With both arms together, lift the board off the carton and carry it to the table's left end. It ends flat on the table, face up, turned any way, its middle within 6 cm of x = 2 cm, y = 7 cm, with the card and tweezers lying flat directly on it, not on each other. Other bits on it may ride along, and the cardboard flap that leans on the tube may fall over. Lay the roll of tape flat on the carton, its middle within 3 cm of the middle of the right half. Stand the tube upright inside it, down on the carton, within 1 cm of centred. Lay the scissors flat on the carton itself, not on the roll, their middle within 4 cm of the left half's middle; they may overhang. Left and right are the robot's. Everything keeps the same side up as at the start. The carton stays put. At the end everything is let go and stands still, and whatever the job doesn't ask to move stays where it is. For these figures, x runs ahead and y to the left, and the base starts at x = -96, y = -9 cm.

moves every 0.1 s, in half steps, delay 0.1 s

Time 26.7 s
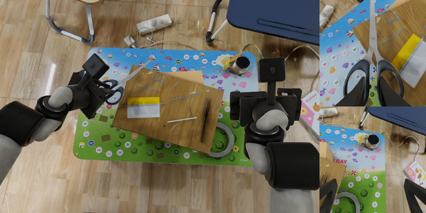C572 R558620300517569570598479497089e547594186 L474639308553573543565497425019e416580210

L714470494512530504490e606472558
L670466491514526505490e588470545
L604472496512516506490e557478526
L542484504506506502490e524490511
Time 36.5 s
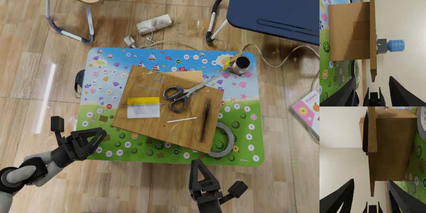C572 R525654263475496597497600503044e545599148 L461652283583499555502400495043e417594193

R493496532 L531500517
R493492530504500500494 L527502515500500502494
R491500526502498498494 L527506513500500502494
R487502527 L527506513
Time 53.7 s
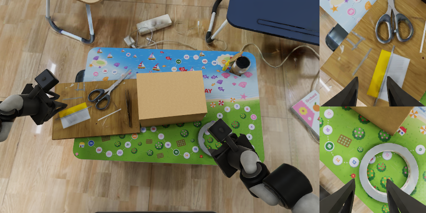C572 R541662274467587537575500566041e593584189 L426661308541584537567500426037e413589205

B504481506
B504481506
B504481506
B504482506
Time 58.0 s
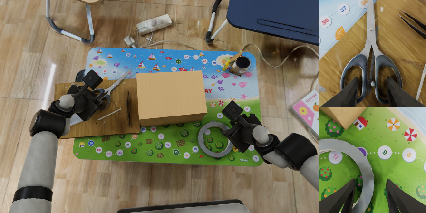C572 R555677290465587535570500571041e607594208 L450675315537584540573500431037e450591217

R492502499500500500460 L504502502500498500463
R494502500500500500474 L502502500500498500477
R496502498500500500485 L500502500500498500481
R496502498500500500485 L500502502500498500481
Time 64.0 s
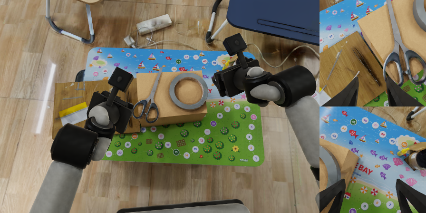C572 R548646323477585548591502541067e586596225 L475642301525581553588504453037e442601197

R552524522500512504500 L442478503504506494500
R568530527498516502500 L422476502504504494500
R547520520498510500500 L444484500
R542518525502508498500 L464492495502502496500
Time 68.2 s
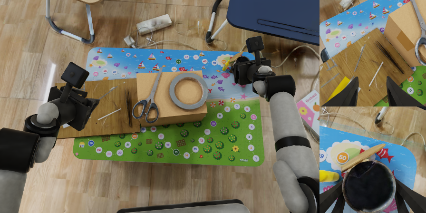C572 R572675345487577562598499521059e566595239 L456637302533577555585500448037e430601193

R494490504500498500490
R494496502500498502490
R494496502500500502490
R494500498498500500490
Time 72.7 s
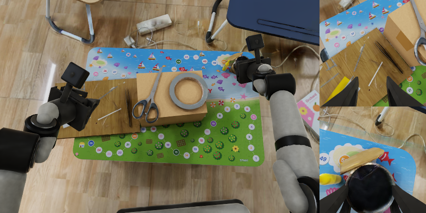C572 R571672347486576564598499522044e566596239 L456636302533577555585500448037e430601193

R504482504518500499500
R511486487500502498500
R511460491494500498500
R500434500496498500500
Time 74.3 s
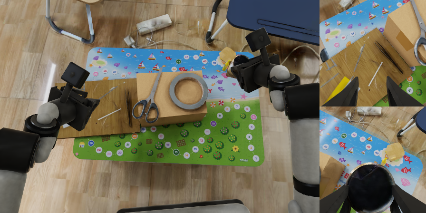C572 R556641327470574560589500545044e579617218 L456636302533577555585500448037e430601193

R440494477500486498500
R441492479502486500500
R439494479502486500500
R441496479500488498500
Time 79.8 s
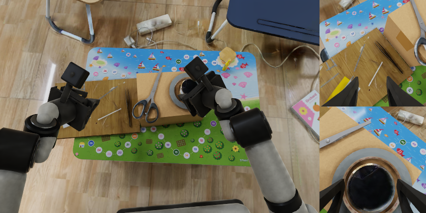C572 R521647312454573550573499568069e575620213 L456636302533577555585500448037e430601193

R524454476500500500508
R524452478500500500508
R517446483500500500508
R511436491
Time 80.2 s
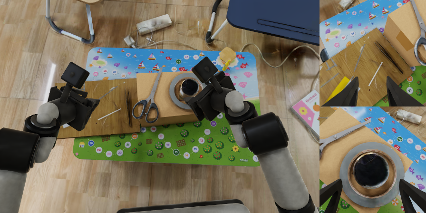C572 R525640308454574550573500568077e579620212 L456636302533577555585500448037e430601193

R502434502
R495438510
R493464508
R494482502
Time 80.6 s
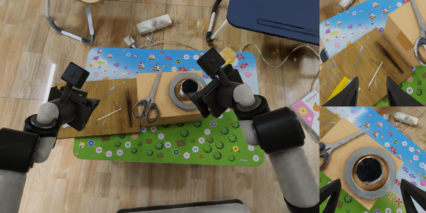C572 R526631308455574550574499568079e581617216 L456636302533577555585500448037e430601193

R496494498
R496494498
R496494498
R496494498
R498496498
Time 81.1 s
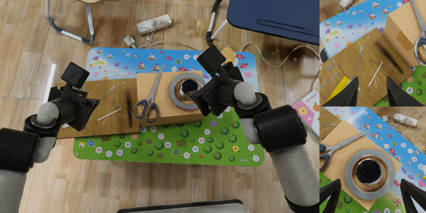C572 R526629308455574550573499568079e581616217 L456636302533577555585500448037e430601193

R498496500
hold
hold
hold
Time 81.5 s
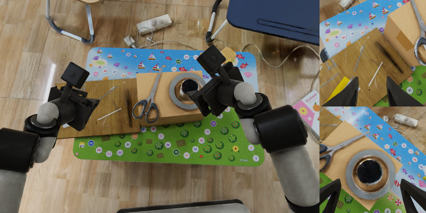C572 R526629308455574550573499568079e581616217 L456636302533577555585500448037e430601193

hold
hold
hold
hold
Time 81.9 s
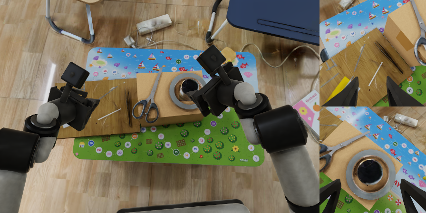C572 R526629308455574550573499568079e581616217 L456636302533577555585500448037e430601193

hold
hold
hold
hold
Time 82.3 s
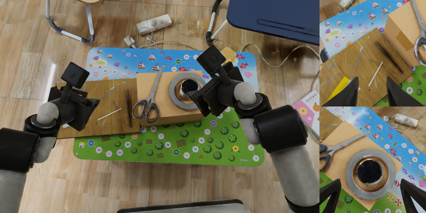C572 R526629308455574550573499568079e581616217 L456636302533577555585500448037e430601193

hold
hold
hold
hold
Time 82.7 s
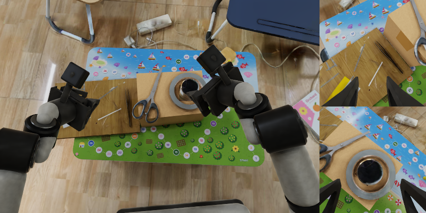C572 R526629308455574550573499568079e581616217 L456636302533577555585500448037e430601193

done
